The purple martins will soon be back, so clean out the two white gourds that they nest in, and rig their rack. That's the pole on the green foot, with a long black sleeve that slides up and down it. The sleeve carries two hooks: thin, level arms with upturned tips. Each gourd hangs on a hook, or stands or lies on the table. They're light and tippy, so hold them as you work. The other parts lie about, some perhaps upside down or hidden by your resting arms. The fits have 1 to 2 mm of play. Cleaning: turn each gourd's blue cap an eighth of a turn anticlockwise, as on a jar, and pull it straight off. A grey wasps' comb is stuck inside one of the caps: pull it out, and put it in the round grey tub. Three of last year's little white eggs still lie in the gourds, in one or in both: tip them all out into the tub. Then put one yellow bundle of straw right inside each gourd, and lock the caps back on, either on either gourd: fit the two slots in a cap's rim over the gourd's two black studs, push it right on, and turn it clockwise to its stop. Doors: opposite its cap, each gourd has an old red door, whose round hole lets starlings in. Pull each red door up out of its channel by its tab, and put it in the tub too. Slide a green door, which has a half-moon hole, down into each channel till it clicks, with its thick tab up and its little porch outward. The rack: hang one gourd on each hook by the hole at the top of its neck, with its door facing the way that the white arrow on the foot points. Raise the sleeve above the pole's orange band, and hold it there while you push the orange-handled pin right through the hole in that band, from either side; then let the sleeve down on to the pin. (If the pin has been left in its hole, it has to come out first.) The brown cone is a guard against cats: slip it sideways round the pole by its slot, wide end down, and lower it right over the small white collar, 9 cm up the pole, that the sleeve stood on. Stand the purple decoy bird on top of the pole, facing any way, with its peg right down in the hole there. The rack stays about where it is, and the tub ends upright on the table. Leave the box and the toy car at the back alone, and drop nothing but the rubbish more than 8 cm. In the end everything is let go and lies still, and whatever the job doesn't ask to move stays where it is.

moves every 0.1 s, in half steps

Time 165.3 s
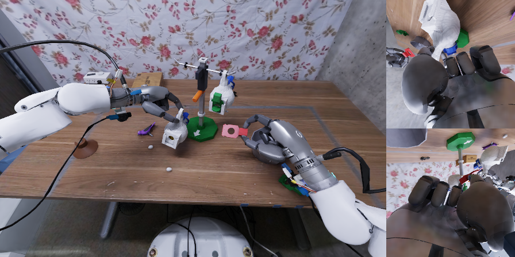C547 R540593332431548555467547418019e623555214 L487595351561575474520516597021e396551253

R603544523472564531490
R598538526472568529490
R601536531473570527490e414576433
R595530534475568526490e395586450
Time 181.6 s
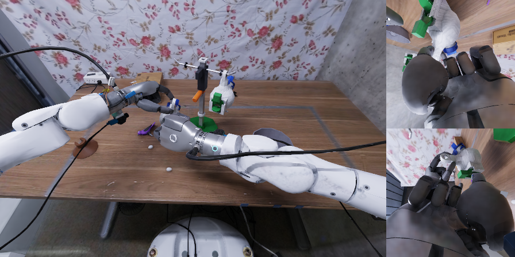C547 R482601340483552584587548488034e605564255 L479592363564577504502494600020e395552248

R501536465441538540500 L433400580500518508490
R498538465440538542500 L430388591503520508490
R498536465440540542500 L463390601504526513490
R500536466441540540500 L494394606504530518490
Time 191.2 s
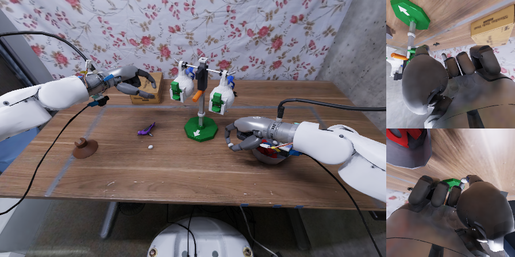C547 R533615338461592500517507402010e616563230 L459591378563576513493488599042e395548254

R642484541506490489500 L420622419500458497500
R640482542504490490500 L421622420499458496500
R640482542504492490500 L424618420499458496500
R625490541504494490500 L441612434499464496500
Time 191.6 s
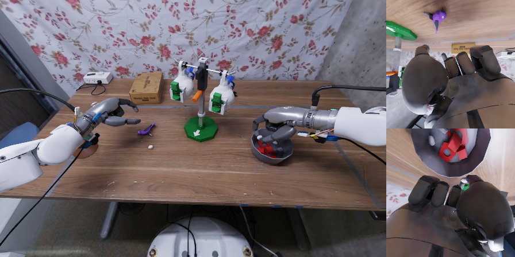C547 R559613344466594499526508404010e623553234 L443611366559573534463486592042e391551236

R608498536504494493500e515464537 L461602448499472496500
R577516525503496494500 L493574476499484499500
R557532519501498496500 L513554496497494500500
R530548510 L517520505
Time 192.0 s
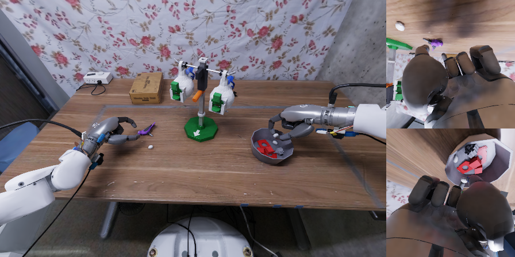C547 R573617348470595500529509405010e624550240 L441624362556573539454488588042e394556232

R516556507 L506502508
R506544503 L499498504
R501530501 L499498501
R500512503
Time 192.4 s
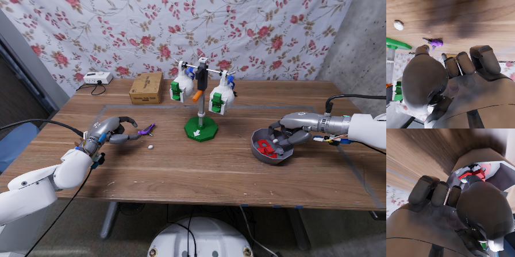C547 R575625348469595500529509405010e622552242 L442624362556573539454487588042e394557233

R497504500
R496500501
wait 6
L504514507501502499500
L510526515501502496500
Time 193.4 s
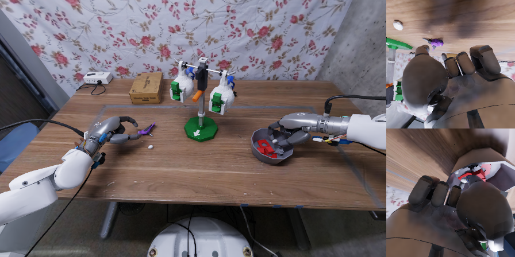C547 R575625349469595500529509405010e621553242 L442625363557572539455487588042e395558234

L513530515
L516524515
L514516511
L511512508
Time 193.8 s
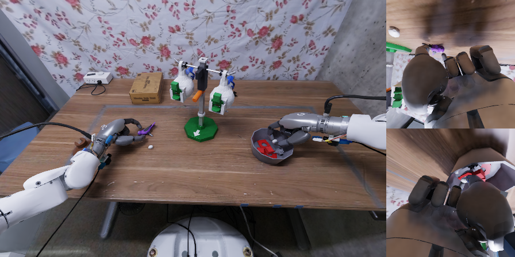C547 R574625349469595500529509405010e621553242 L444630366557572539455487588042e399562236

L509508506
L507506504
L504506504
L503506503
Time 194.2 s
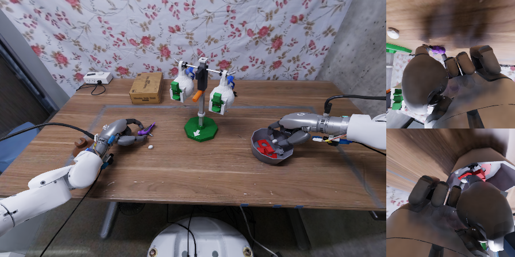C547 R574625349469595500529509405010e621553242 L446631366557572539455487588042e400563237

L501504501
hold
hold
hold
L500502500501500499460
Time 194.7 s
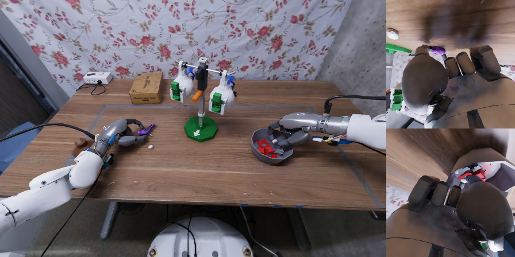C547 R574625349469595500529509405010e621553242 L446631367558571540455487588030e400563238

L500502500501500499460
L500502500500500500486
L501502499500500500487
L500502500500500500487
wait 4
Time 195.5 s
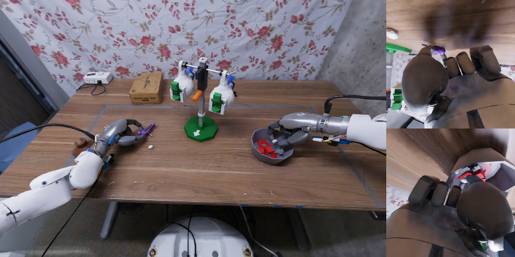C547 R574625349469595500529509405010e621553242 L446631367558571540455487588018e401563238

R500500500500500500523 L501494499
R500500500500500500523 L500488500
R500492500500500500513 L500480500
R500486500 L497476503
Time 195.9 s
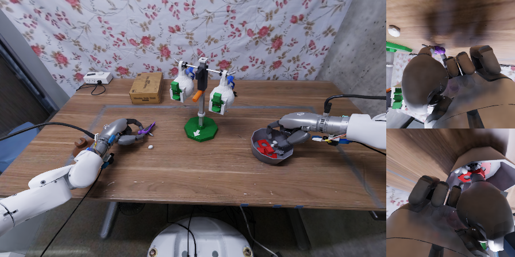C547 R574624349469595500529509405027e622552242 L446629367558571540455487588018e400562237

R497470500 L499472501
R497458500 L499470501
R496452499 L497468500
R499454499 L497470500
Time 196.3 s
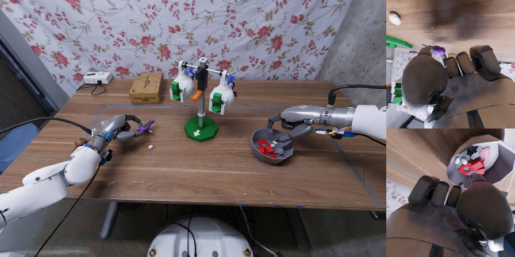C547 R573616349469595500529509405027e624550241 L446624367558571540455487588018e398560236

R500474497 L497480500
R501490499 L499490501
R503502497 L499496501
hold
L499496501
L499496501
hold
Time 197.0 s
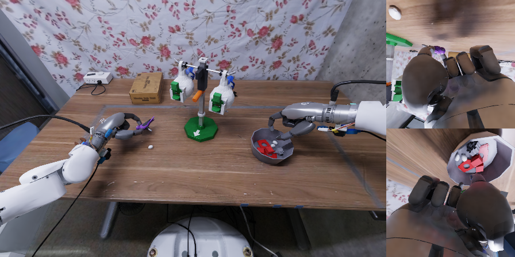C547 R573614349469595500529509405027e624549240 L446623367558571540455487588018e397559236

hold
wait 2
R486496489 L487488499501504496490
R471494478499500501500 L473476499503506491490
R436490451496498504500 L436450499508510486490
